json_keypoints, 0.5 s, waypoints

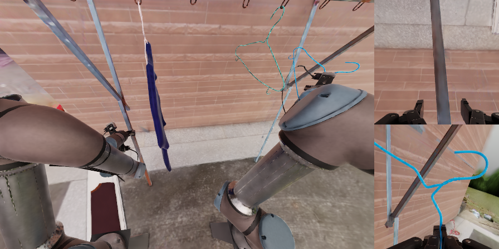R 530 -797 1018, 49 -85 -20, -81 -53 26, 4. L 612 320 654, 77 2 -63, -4 100 -1, 57. Camera 67 6 1356, 63 -12 -77, -12 -99 5
{"right": {"points": [471.1, -694.8, 1042.1, 539.4, -790.5, 1015.4, 520.3, -803.0, 1021.6]}, "left": {"points": [519.5, 317.1, 729.6, 610.7, 358.7, 653.2, 613.8, 281.5, 653.8]}}

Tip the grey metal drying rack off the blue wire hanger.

{"right": {"points": [509.8, -771.7, 1136.9, 575.9, -871.8, 1125.3, 559.0, -881.5, 1131.3]}, "left": {"points": [519.2, 316.4, 729.1, 610.4, 359.0, 653.1, 613.7, 281.7, 653.2]}}
